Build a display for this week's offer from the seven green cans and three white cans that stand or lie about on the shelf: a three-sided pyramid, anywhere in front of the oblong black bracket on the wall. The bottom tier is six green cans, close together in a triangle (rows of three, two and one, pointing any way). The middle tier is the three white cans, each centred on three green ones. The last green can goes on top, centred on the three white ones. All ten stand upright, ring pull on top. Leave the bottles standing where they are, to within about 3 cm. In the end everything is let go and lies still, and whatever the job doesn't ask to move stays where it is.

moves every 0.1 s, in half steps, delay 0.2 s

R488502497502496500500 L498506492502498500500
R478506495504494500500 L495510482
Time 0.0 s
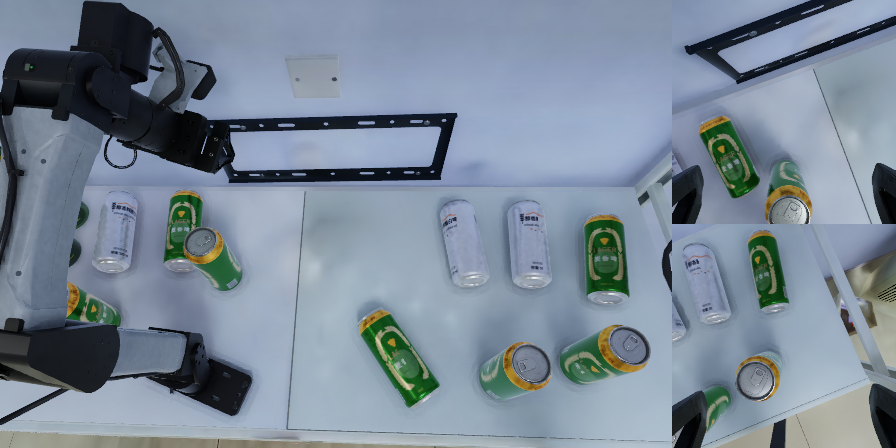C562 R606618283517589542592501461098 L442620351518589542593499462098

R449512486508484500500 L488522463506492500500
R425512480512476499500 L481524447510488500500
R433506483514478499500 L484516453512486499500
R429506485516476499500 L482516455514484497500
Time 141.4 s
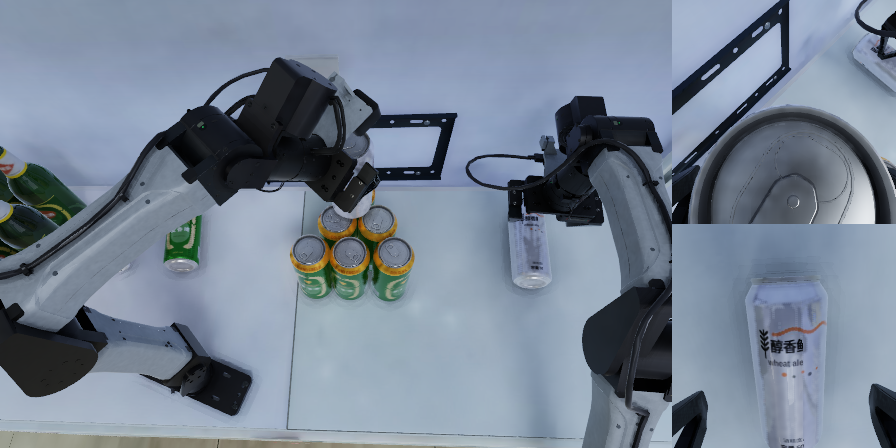C562 R581668342503600508599498486098 L497623344551572547566502425098

L502494502502502500460
L502494502502500500460
L500494504502500500460
L500494504502500500460
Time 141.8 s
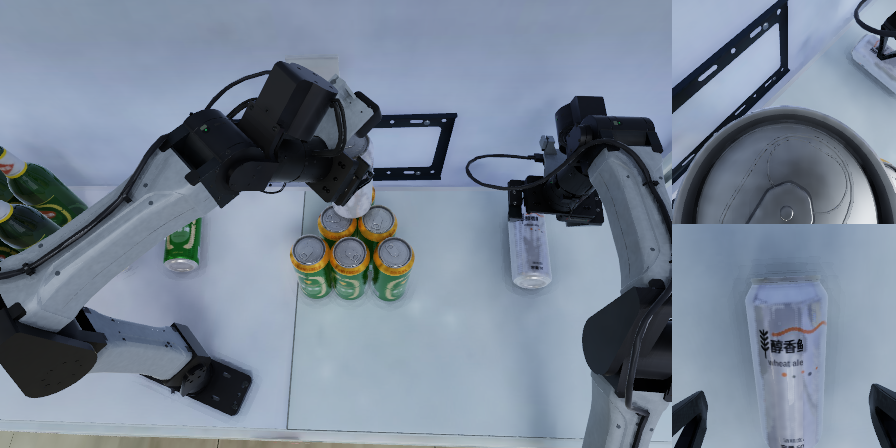C562 R581668342503600508599498486098 L498624344552572547566501425066

L511452511513502487490
L519410519525502475490
L519390517525502475490
L517370517525500475490
L515354517525500475490
L515358517523500477490
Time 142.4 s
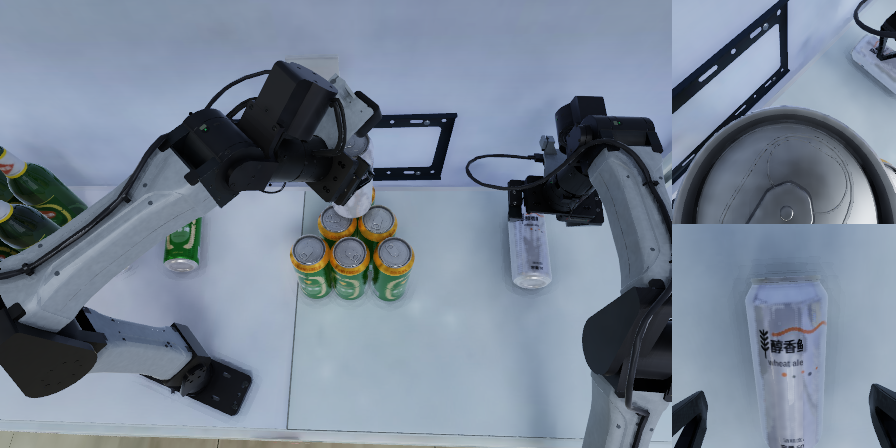C562 R581668342503600508599498486098 L498622344552571547566501425066

L515396515517502483490
L513432511513502487490
L511454511511500489490
L511454513511500489490
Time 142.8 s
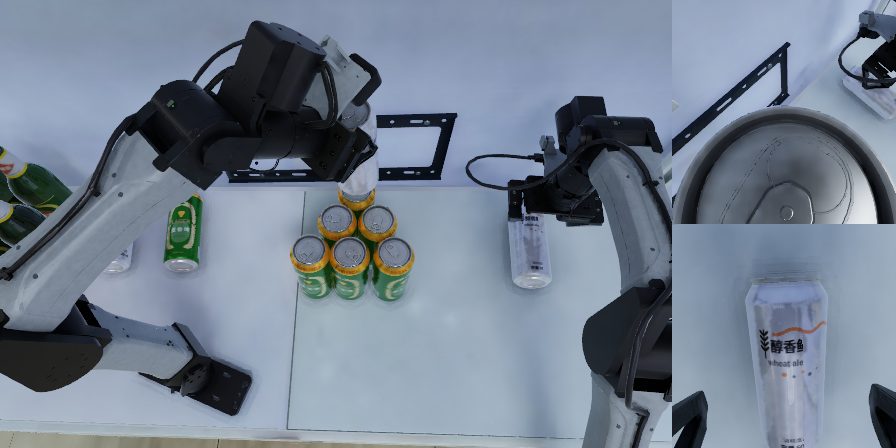C562 R581668342503600508599498486098 L498609345556565550566501425066

L515448515515500485490
L517444517515502485490
L517440517517502483490
L517440517517502483490
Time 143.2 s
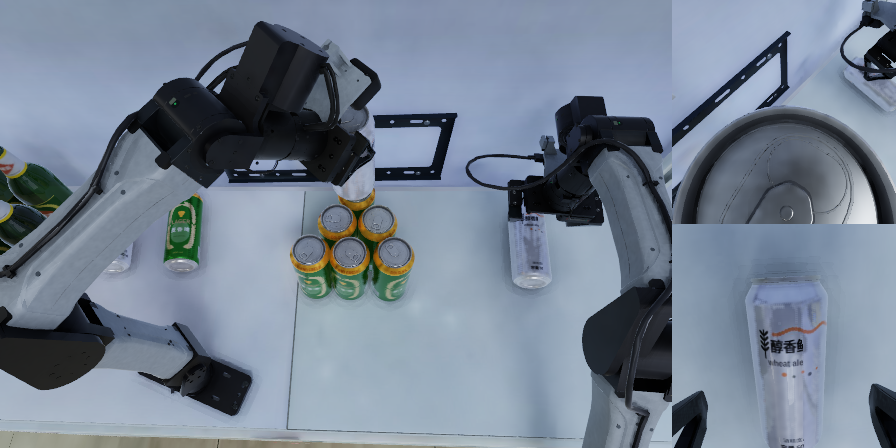C562 R581668342503600508599498486098 L498611344554568549566501425066

L517438517517500483490
L517438517517500483490
L517446513515502485490
L516454509515504487490
L516460505513504489490
L514466505512504491490
L512472505510504492490
L512474505510504494490
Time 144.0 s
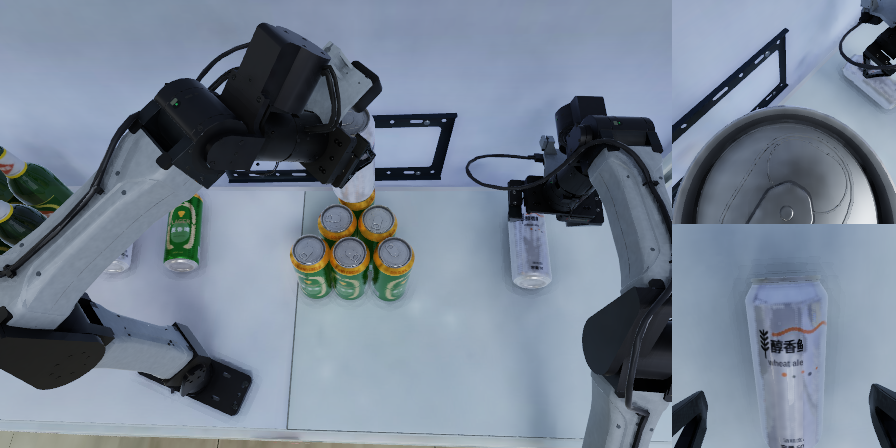C562 R581668342503600508599498486098 L498611343554569548565501424066

L512474507510504494490
L512474505510506494490
L514476505510506494490
L516474507512506491490
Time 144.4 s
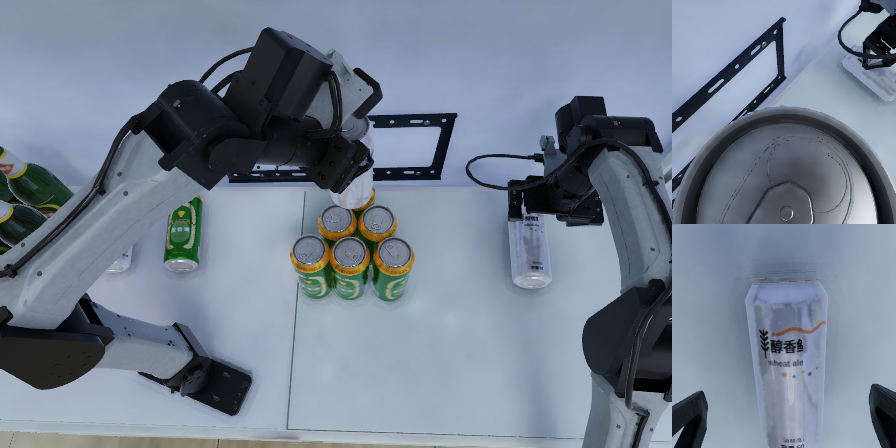C562 R581668342503600508599498486098 L497613342553571546565501424066

L516470509511504489490
L517464511511504489490
L517458511513504487490
L519456513513504487490
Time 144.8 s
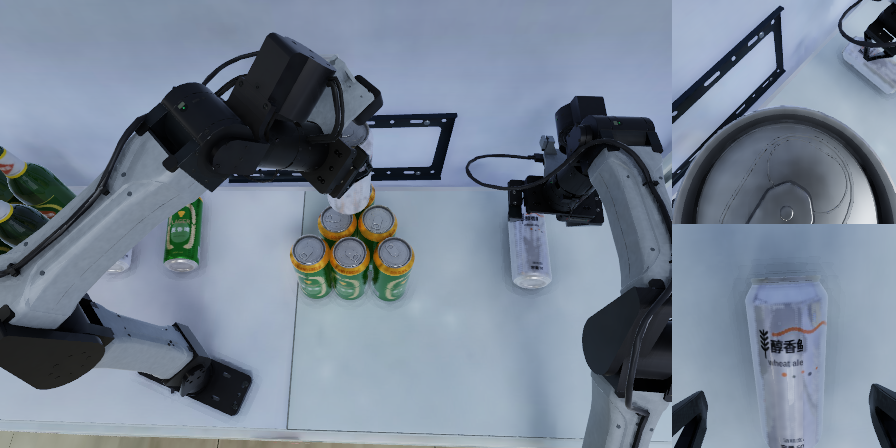C562 R581668342503600508599498486098 L497615341552573545564502423066

L519456513513504485490
L519456513513504485490
L519456513513504485490
L519456513515504487490
L517456513515504487490
L523462517517502483490
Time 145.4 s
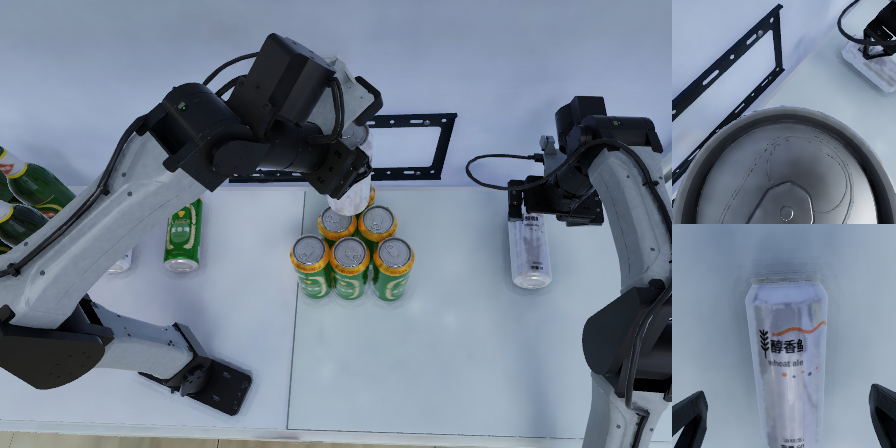C562 R581668342503600508599498486098 L497615341552573544564501423066

L529468523517502481490
L531480523517502481490
L529484521517502481490
L527480517519502481490
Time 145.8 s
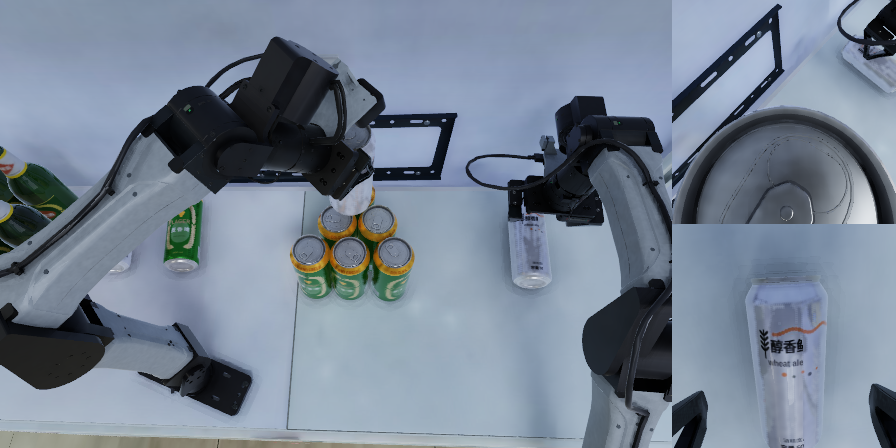C562 R581668342503600508599498486098 L498617341552573544563502423066

L523472515519504479490
L521458513519502479490
L517454513519502479490
L515460511517502481490
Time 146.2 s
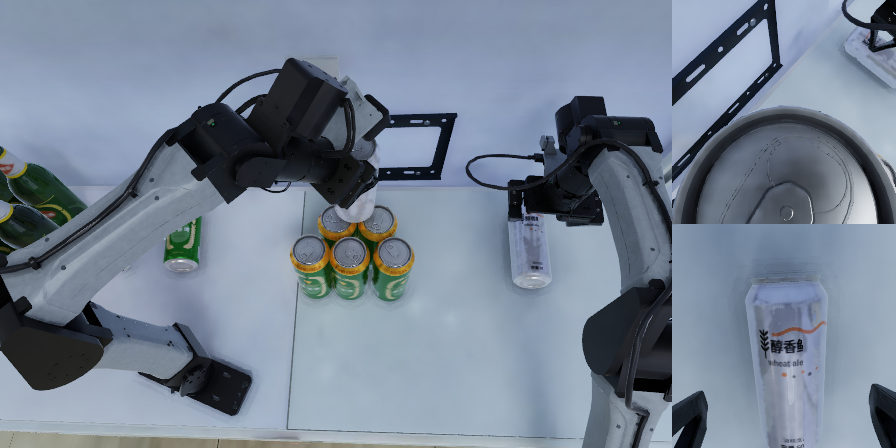C562 R581668342503600508599498486098 L499624342552574543563502422066

L512468509515502483490
L504490504508502494490
L498512498500502502490
L498512498500502504533
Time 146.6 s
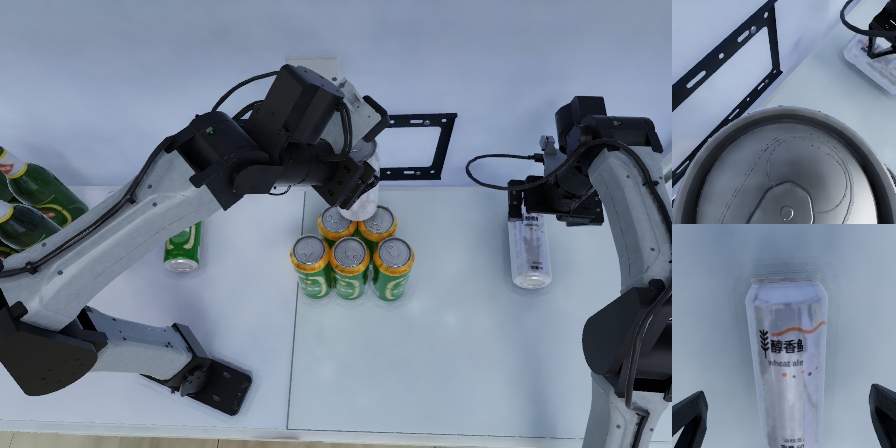C562 R581668342503600508599498486098 L500624342554571545563502422066

L500512500500502504533
L498512500498502504528
L496514498
L496516496496502506500
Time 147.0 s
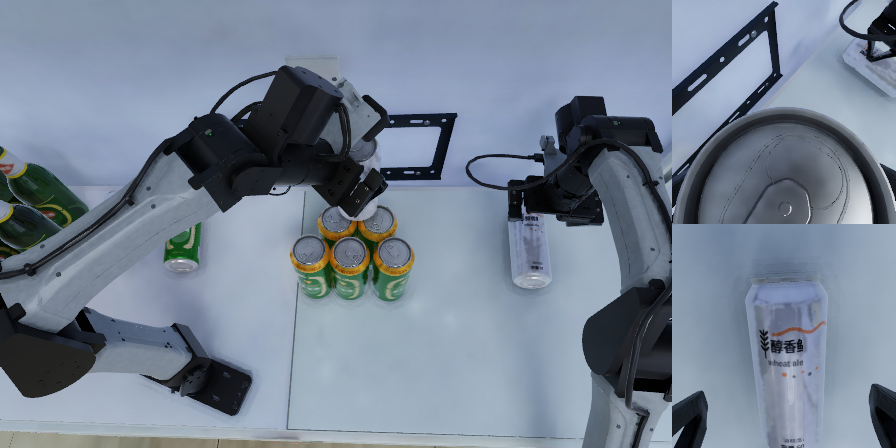C562 R581668342503600508599498486098 L500623343555570546563502422097

L496516496496502506500
L496516496496502506500
L492504492496502506500
L487494489496502506500
L477464481496500506500
L469436473
L456418468496498504500
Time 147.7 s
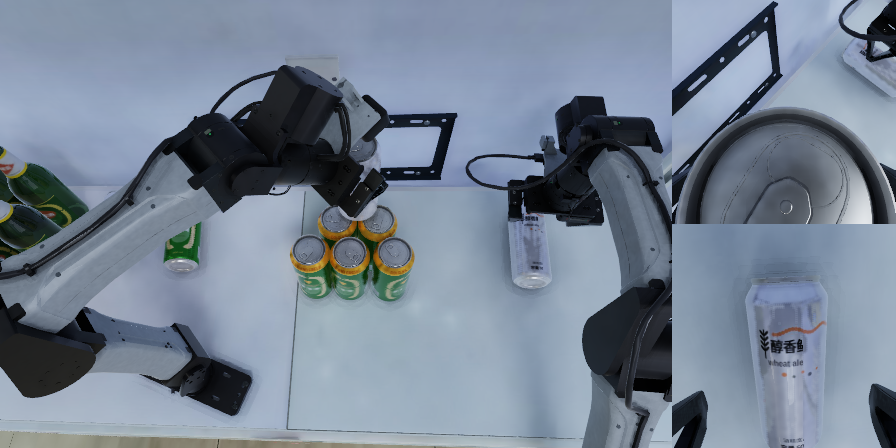C562 R581668342503600508599498486098 L500623342555570546562502422098

L442424465492496506500
L418460470483490513500
L403488475477484515500
L407512483475484517500
